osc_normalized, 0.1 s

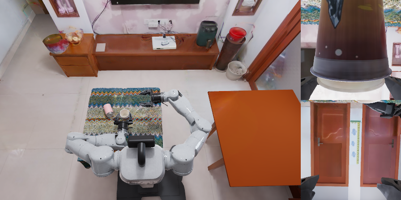R 482 34 294, 0 99 -12, -100 0 0, 77. L 434 173 139, 99 1 -15, -1 100 -2, 78. Camera -163 -47 1362, 51 0 -86, -1 -100 -1

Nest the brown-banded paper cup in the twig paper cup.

[0.000, 0.000, 0.000, 0.000, 0.000, 0.000, -1.00, -0.035, 0.030, 0.046, -0.009, 0.070, 0.027, -1.00]
